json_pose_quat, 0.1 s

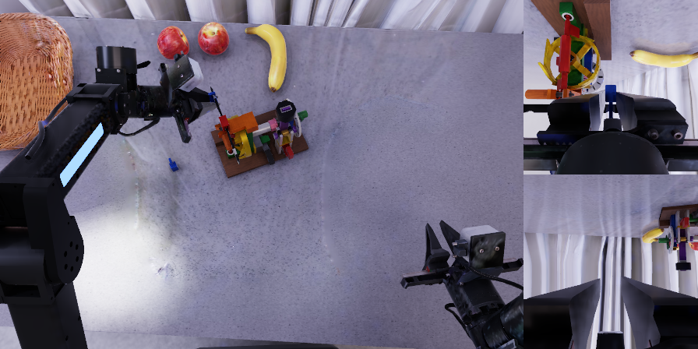R 259 -287 190, 91 9 -41, -10 99 0, 21. L 533 82 142, 27 -83 -49, 95 32 -1, 14. Camera 156 -5 766, 34 -1 -94, -3 -100 0
{"right": {"position": [0.259, -0.287, 0.190], "rotation": [0.543, -0.043, 0.838, 0.027], "gripper": 0.021}, "left": {"position": [0.533, 0.082, 0.142], "rotation": [0.407, 0.504, 0.702, -0.296], "gripper": 0.014}}

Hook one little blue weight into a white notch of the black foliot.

{"right": {"gripper": 0.020}, "left": {"rotation": [0.407, 0.504, 0.702, -0.295], "gripper": 0.000}}
